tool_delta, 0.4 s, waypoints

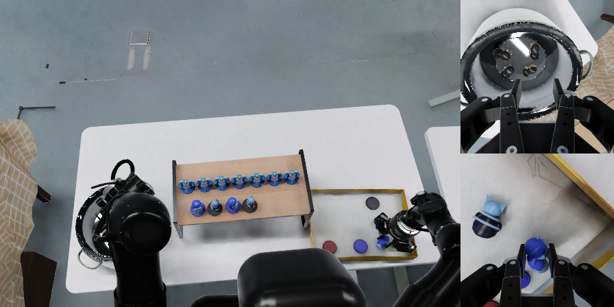R 459 1252 300, -10 99 -8, 61 0 -80, 31. L -333 1078 297, -29 96 -1, -63 -19 -75, 45. Camera 1278, -2 90 44, 100 2 0

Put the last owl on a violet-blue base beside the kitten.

R498503466499500500481 L500500500500500500501
